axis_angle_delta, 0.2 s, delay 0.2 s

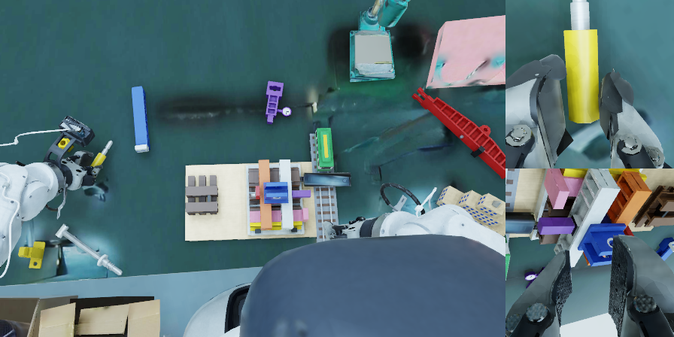R 258 -113 188, 15 42 -89, -34 87 35, 22. L 474 411 41, 42 -28 -86, -55 -84 1, 18. Camera 170 52 1050, 26 -2 -97, -7 -100 0

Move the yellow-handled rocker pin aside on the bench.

right position: 0.0 0.0 0.0; rotation: -0.24 -0.96 0.15 0.1; gripper: 2.2
left position: -0.3 0.2 -0.9; rotation: -0.09 -0.12 -0.99 0.5; gripper: 0.0
